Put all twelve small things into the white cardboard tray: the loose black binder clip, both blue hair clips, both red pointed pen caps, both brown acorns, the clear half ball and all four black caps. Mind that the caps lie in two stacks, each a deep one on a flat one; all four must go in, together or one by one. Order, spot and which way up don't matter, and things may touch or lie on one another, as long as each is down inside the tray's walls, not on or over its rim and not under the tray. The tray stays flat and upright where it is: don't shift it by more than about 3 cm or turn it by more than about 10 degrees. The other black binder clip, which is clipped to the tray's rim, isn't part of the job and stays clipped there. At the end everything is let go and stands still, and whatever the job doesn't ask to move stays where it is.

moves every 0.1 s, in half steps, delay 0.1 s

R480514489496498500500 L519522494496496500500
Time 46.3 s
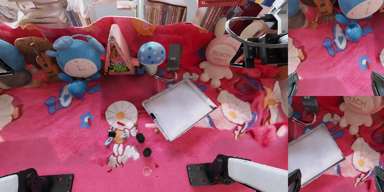C560 R577563318498588547600499507098 L401566305497590544600500507098

R462528480493496499500 L536546488488492499500
R461528478494498501500 L535542486491490500500
R462522475496500500500 L535538484494484501488
R460520474497500499500 L538540483495480502488
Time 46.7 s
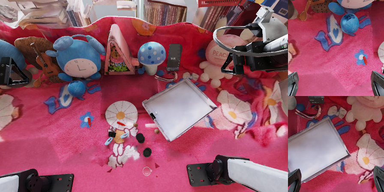C560 R571568316496591542599499511098 L407575303499593536600499507092

R463520477 L534536483495482502495
R466522478497502499494 L532540483494480501489
R463524477496502500494 L535544484494478501489
R469520479 L533538485496480502495
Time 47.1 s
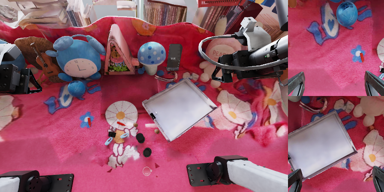C560 R563573312495592538599499515093 L415584300497596528599499512076

R469522479496504500500 L534540487494478501489
R465522476497504499500 L537544485494478501489
R467520480497502499500 L534540487496480500495
R469520479497504499493 L535546486494480501488
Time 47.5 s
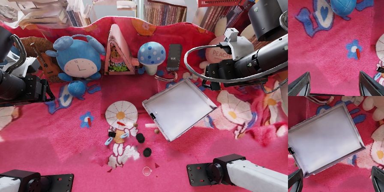C560 R557577308495594534599499517093 L422592297496598521598500518065

R466522478497504499493 L540550486493478499488
R469522479498502501500 L538550487491480500495
R469522481498504501500 L541556488488478499487
R467524480497502499500 L543562489488478499487
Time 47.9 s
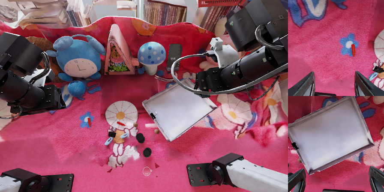C560 R551581305495595530598499518086 L429601294496599515597500525047

R464524479496502500500 L545564488488478499494
R458530475496502500492 L539556489490480498495
R450536472493502499492 L532546492492482497495
R443544466490502498492 L528540494491484495500
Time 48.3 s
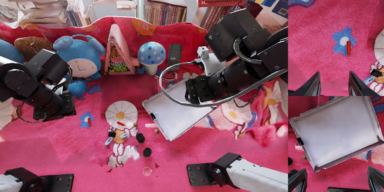C560 R543586300495596527598499522079 L435610293495600508595502532037

R439548468490502498495 L527540497491486495500
R460536481492506497500 L521530497494490496500
R460536479492506497495 L519526498494492496500
R452540476492504497495 L519526498496494495500
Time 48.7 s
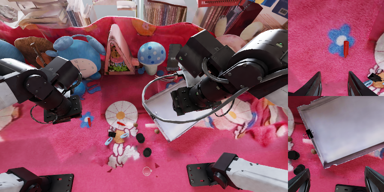C560 R534592296495597522597499524072 L438615293496600504593502536037

R456538476492502497500 L517526499496494495500
R455542474489502496494 L516524497494494496500
R447542471490502498494 L515522500494494496500
R444544468490500498500 L515522500496496495500
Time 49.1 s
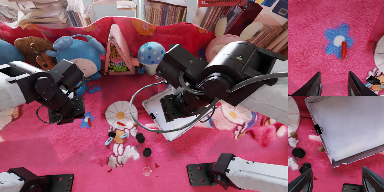C560 R525598291496598517596499527064 L439618293497600502592502538037

R444548464488500497493 L513522501497496497500
R441548461486500498493 L513520499497496497500
R435552459484500498500 L513522501497496497500
R455540468487502499500 L511516500
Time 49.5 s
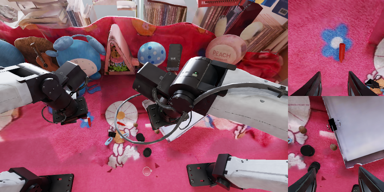C560 R515605287499599512595498530058 L440621294498600501592502540037

R457542469487500499500 L510516498
R451546469487500499500 L511516500497498497500
R448556467485498496500 L511518500
R463544471488498497500 L511514500
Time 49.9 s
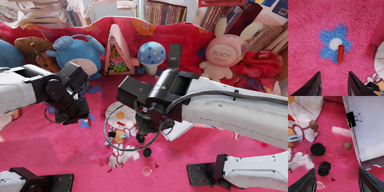C560 R508613283500600507595498531058 L441623294498600500592502540037

R471538480491500500500 L508512499
R476534487493500503500 L508512499
R483540486493500499500 L508512499
R491540484492498497500 L508510499
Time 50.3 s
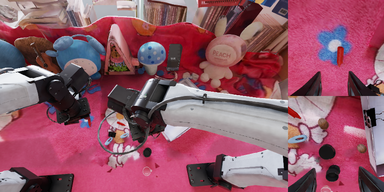C560 R503618281499600504595499532058 L441624294498600500591502540037

R491536484492498497500 L508510499
R492530486492500497500 L508508499
R493528485492498497500 L508508499
R494526487493498499500 L508508499
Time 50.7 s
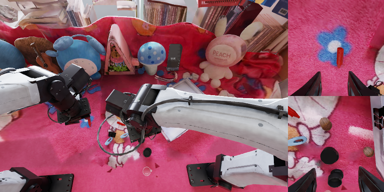C560 R502622281501600503595499532058 L441625294498600500591502540037

R494526487495498498500 L508508499
R494526487495498498500 L508508499
R496520486495498498500 L507508497
R499514487 L507508497
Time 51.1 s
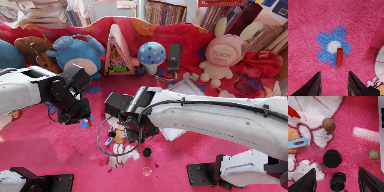C560 R501624281501600502594499533058 L441625295498600500591502540037

R500510489 L507506497
R501510488 L508506499
R500510489 L508506499
R500510489 L508506499
R500510489 L508506499
R500510489 L508506499
R500510489 L505504498
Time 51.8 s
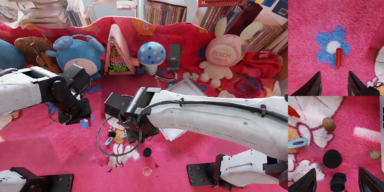C560 R501624280501600502594499533058 L442626294498600500591502540037

R500510489 L503502497
R500510489
R500510491
R502506495
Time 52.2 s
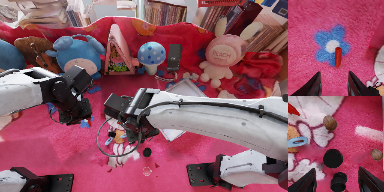C560 R501625279501600500594499534058 L442626294499600499591502541037

hold
hold
hold
R498516496 L504516500500506500500
R495530494 L509528500500510500500
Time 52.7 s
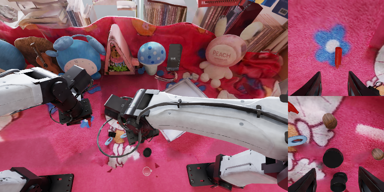C560 R501626279500600500594500534058 L442626294499600500591501541037

R499530492 L507528497498512501500
R501528493 L503526497496510502500
R501522497 L502522499498508501500
R501522497 L499522498498506501500
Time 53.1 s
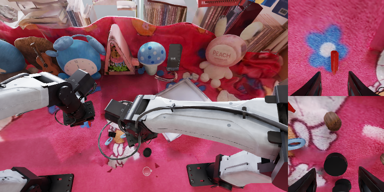C560 R500631278500600500594500534058 L444631294499600499593501538037

R502520499 L498522496
R502518499 L499520498
R502518499 L499518498
R502518499 L499518498
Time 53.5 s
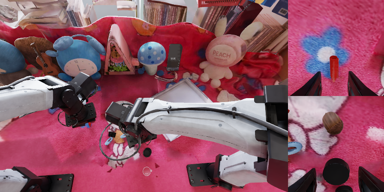C560 R500634278501600500594499534058 L443634294499600499593501537037

R502514499 L499514498
R502508499 L499508498
hold
hold
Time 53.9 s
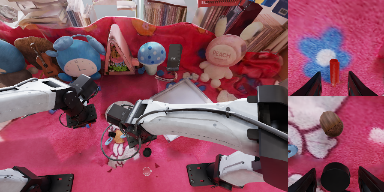C560 R500636278501600500594499534058 L443636294499600499593502537037

hold
R500502500500502500460 L500502500500506500463
R500500500500502500460 L500502500500506500463
R500500500500500500464 L500500500500504500489
R500500500500500500470 L500500500500502500491
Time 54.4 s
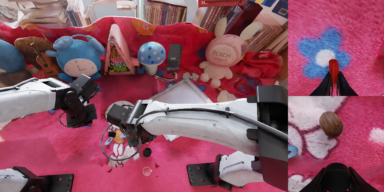C560 R500636278501600500594499533031 L444636294499600499593501536009

R500500500500500500470 L500500500500502500491
R500500500500500500470 L498500501500502500491
hold
hold
hold
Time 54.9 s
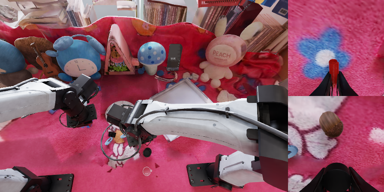C560 R500636278501600500594499533031 L444636294499600499594501535009

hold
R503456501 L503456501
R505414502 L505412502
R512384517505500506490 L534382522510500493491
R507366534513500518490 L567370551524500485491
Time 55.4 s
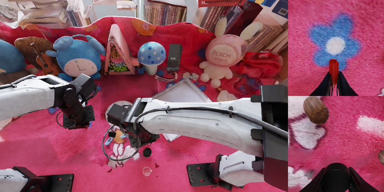C560 R504630276508600497594494533017 L443629292496600493594506534009

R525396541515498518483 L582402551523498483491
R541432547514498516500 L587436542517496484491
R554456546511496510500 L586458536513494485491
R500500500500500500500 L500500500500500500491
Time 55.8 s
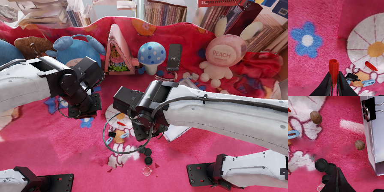C560 R509618282499600501595501530000 L456618298503600503595496530009

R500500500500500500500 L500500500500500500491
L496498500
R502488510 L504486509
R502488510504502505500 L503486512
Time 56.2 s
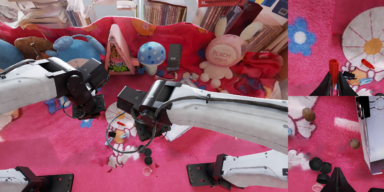C560 R510619280502600499595499532000 L456619296503600500595497530009

R498484501504488505514 L503486512
R498478490503472503507 L503486512505498498491
R494476481503460503511 L503486512
R490472474504450505506 L503486512
R488472473505448506516 L503486512505498498491
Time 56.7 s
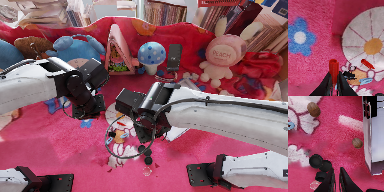C560 R509619277502600499589499545014 L456619296503600500595497530009

R487470475505446506512 L503486512505498498491
R487478475505446506517 L502486510
R486484478505446506512 L502486510
R484492483505446506517 L502488510
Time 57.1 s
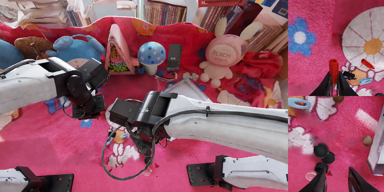C560 R507619272502600499575499566037 L456619296503600500595497530009

R485502487505446506512 L502488510
R488510492504446505514 L504488509
R493512494503450501508 L504486509
R495512498503458501500 L504486509
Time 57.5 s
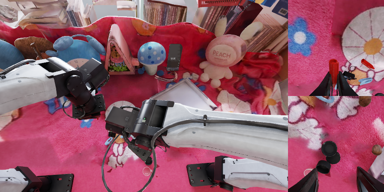C560 R504620270499600500557500582056 L456619296503600500595497530009

R496514502502464499500 L502486510
R498516501502470499500 L502488510
R496516502502472499500 L504488509
R498514501504472498500 L504488509
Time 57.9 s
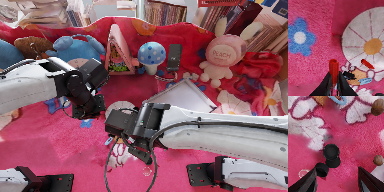C560 R503623269499600500545500589056 L456619296503600500595497530009

R499512503504476498500 L504488509
R499506503502482499500 L502488510
R500502504502488499500 L502488510
R502500504502492499500 L502488510
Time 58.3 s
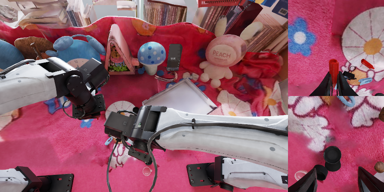C560 R503625269500600500538500593056 L456619296503600500595497530009

R500498504503494501500 L504488509
R500498504 L504488509
R502498504 L503488507
R502498504 L501490508
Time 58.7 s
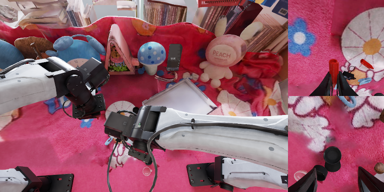C560 R503625269499600500537500593056 L457619297503600501595497530009

R502496504 L501490508
R500496504 L503490507
R500496504 L503490507
R500496504 L502490505
R500496504 L502490505
R500496504 L501490506
R500496504 L501490506
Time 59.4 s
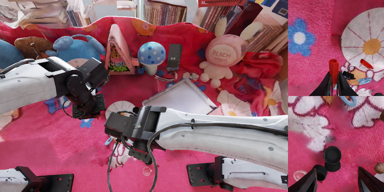C560 R503625269500600500536500593056 L457619297503600501595497530009

R500496504 L502490505
R500496504 L502490505
R500496504 L501490506
R500496504 L501490508
